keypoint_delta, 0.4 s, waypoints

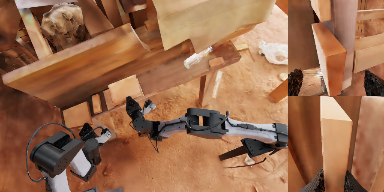R -184 805 352, -41 0 91, 4 100 2, 23. L -400 856 221, -40 35 84, 10 93 -34, 72. Camera 839, -12 90 41, 99 13 0

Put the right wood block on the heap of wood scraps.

R491499493503521502501474501 L500499502498494502498501497
